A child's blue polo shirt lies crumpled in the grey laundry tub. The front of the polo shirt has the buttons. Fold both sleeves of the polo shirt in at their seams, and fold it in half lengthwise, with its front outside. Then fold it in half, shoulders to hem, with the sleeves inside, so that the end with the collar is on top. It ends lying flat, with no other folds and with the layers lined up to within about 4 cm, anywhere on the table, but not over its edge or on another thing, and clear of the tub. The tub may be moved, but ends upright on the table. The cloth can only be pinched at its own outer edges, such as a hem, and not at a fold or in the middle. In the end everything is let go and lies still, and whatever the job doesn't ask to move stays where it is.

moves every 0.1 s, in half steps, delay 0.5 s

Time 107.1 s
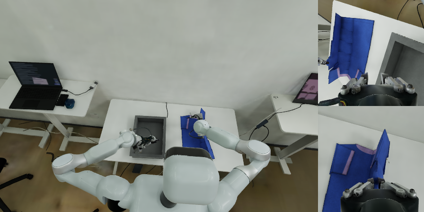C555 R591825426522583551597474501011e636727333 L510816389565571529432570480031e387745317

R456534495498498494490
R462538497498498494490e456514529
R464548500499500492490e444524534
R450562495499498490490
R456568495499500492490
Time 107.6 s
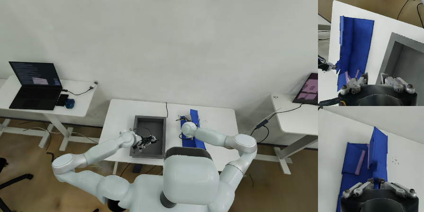C555 R579831426528581552594467501011e626730343 L510816389565571529432570480031e387745317

R464572495499500492490
R478556496
R480558495500500496490
R480564499500500496490
R482558495
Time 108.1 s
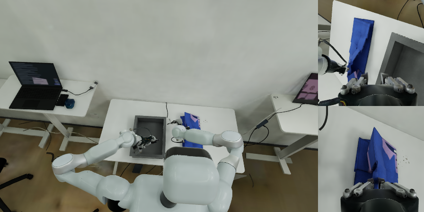C555 R569842426533579552592461502011e613737351 L510816389565571529432570480031e387745317

R487532493498500498519
R493522486498500500519
R497512490498500500516
R500504498500500500505
hold
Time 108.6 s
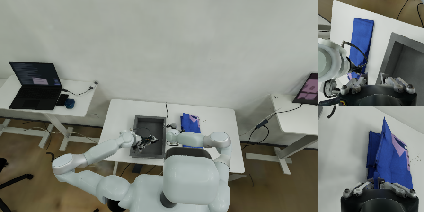C555 R564855427537577552590456501011e602746354 L510816389565571529432570480031e387745317

hold
hold
R507472508498494498500
R511442515498488498500
R525448538498476496500
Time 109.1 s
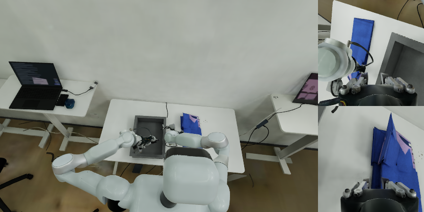C555 R563858425537577552590456502029e600748354 L510816389565571529432570480031e387745317

R536476550498466494500
R547492549495464490500e532462494
R549494549495464490500
R548492555495464490500
R552492555495466488500
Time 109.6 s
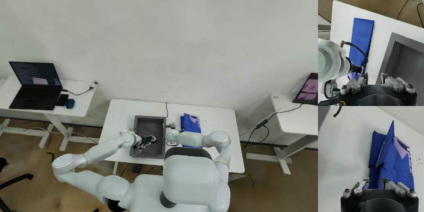C555 R563853428534578553589455509029e603744354 L510816389565571529432570480031e387745317

R552490557495466488500e497446508
R550492555495464490500e491444511
R550488559497462488500
R548490557497464488500
R546490557497464490500
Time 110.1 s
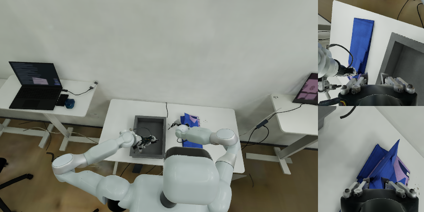C555 R570852440519579558577451541029e609734353 L510816389565571529432570480031e387745317

R544490557497464490500
R544490553497468490500
R537492546497472490500
R531494538497478492500
R518498523500488496500
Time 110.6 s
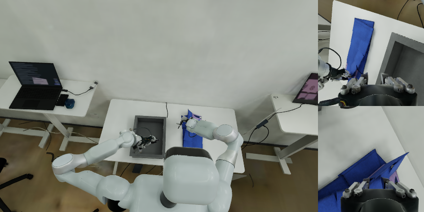C555 R579852452504581558554449567029e607725355 L510816389565571529432570480031e387745317

R513500517500490496500
R511502513498488496500
R515500517500490496500e500518498
R513500515500492498500e502518498
R509500513498492500500
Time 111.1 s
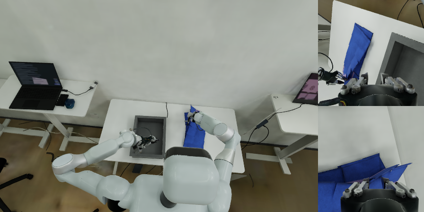C555 R587850463494583555532449580030e604725357 L510816389565571529432570480031e387745317

R515498515500492498500
R513498515500492496500
R509502507498494498500
R504502506
R504502502
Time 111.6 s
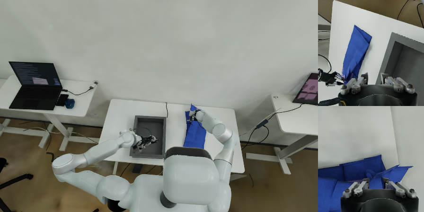C555 R588851466491584553523450583030e602728357 L510816389565571529432570480031e387745317

hold
hold
hold
R498468468
R496436438
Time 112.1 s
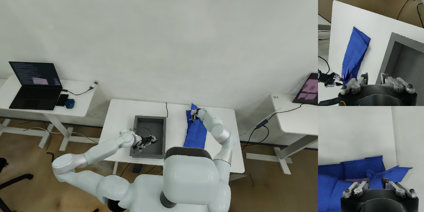C555 R590850469489584552519450585030e602729357 L510816389565571529432570480031e387745317

R497410426
R499406428
R497442456e548444467
R499476486e525484482
R498496498
R498500496
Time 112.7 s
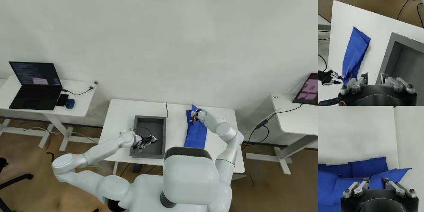C555 R589841459490585552518450585030e608719355 L510816389565571529432570480031e387745317

hold
hold
hold
hold
hold
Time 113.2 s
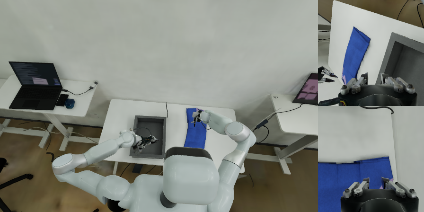C555 R589834454489585552518450585030e615709350 L510816389565571529432570480031e387745317

R494508472496502500500
R488516443490504501500
R483520427486504503500
R491512457492502501500
R493512456492502501500
R490516441488504501500
R487522427484504501500e525502484
